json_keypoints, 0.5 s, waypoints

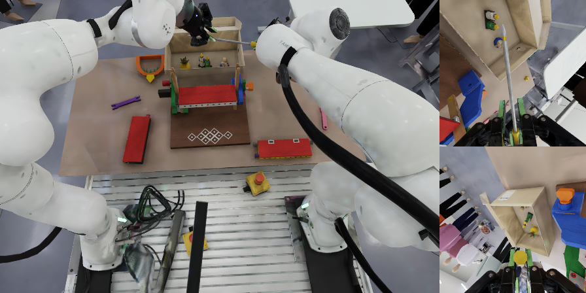R 488 -193 286, 60 37 -72, -80 29 -52, 19. L 537 -36 297, 33 -50 -80, 80 -29 52, 20. Camera -193 -21 939, 43 -2 -90, -7 -100 -1
{"right": {"points": [416.1, -236.7, 371.6, 503.1, -198.3, 295.8, 472.1, -187.2, 275.6]}, "left": {"points": [496.6, 23.7, 393.4, 552.8, -41.8, 307.7, 520.8, -30.3, 287.1]}}

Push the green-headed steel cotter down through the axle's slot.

{"right": {"points": [438.1, -311.6, 347.8, 508.0, -262.5, 262.9, 490.8, -257.4, 254.1]}, "left": {"points": [496.1, 26.6, 396.2, 551.5, -39.3, 310.2, 519.8, -27.7, 289.9]}}
